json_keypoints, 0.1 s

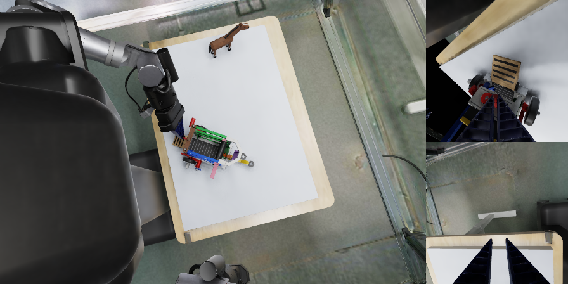R 201 -292 153, 18 -21 -96, -97 12 -21, 23. L 145 150 57, 7 -61 -79, 51 71 -49, 7. Camera 211 -50 995, 4 16 -99, 97 -24 0
{"right": {"points": [180.0, -266.5, 268.8, 222.3, -294.1, 157.8, 180.6, -289.0, 149.0]}, "left": {"points": [136.1, 223.1, 152.4, 151.6, 159.6, 50.8, 138.1, 140.9, 63.9]}}

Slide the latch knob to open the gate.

{"right": {"points": [179.7, -266.7, 268.6, 221.8, -294.2, 157.6, 180.8, -289.3, 148.9]}, "left": {"points": [149.7, 232.5, 152.0, 153.0, 167.4, 50.6, 137.9, 152.9, 62.1]}}
